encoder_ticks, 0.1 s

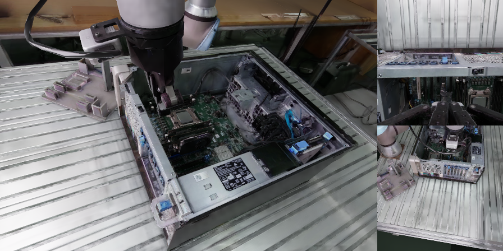R joints 51 -90 104 -98 -83 -130, 462 -156 219, -1 16 -99, -100 -1 1, 0. Camera 717 -271 494, -55 39 -74, 42 90 16
2630,1028,3227,930,1105,573,0

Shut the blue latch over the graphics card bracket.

2543,1099,3156,1015,1166,472,0
